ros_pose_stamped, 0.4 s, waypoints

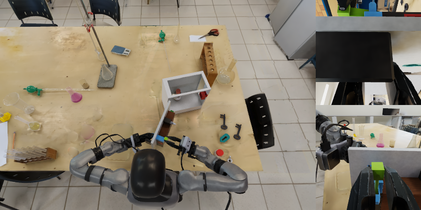R 190 -60 249, 38 93 0, 93 -38 2, 14. L 220 15 210, 32 -95 0, 0 0 -100, 22. Camera -12 -25 1024, 44 1 -90, 0 -100 -1
right_pose: {position: {x: 0.1896, y: -0.0604, z: 0.2494}, orientation: {x: -0.581, y: -0.400, z: -0.592, w: 0.390}}
right_gripper: {position: 0.0137}
left_pose: {position: {x: 0.2199, y: 0.0145, z: 0.2098}, orientation: {x: -0.116, y: 0.697, z: -0.698, w: 0.117}}
left_gripper: {position: 0.0219}

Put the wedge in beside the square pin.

right_pose: {position: {x: 0.1910, y: -0.0597, z: 0.2375}, orientation: {x: -0.581, y: -0.395, z: -0.593, w: 0.394}}
right_gripper: {position: 0.0000}
left_pose: {position: {x: 0.2207, y: 0.0157, z: 0.2098}, orientation: {x: -0.117, y: 0.698, z: -0.697, w: 0.119}}
left_gripper: {position: 0.0098}
